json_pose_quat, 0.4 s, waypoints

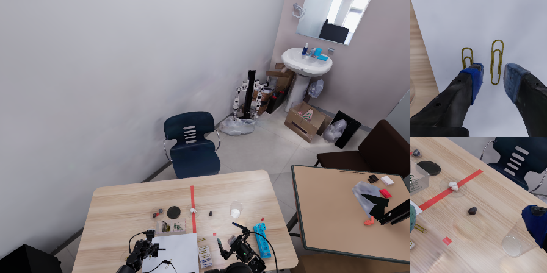R 238 -155 226, 82 51 -24, 56 -77 29, 94. L 235 234 23, 13 -4 -99, -9 -100 3, 19. Camera -83 -59 1281, 67 -4 -74, -9 -100 -3
{"right": {"position": [0.238, -0.155, 0.226], "rotation": [0.077, -0.715, -0.328, -0.612], "gripper": 0.094}, "left": {"position": [0.235, 0.234, 0.023], "rotation": [0.016, 0.997, -0.045, 0.066], "gripper": 0.019}}

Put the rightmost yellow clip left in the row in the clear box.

{"left": {"position": [0.232, 0.232, 0.012], "rotation": [0.016, 0.997, -0.048, 0.062], "gripper": 0.002}}
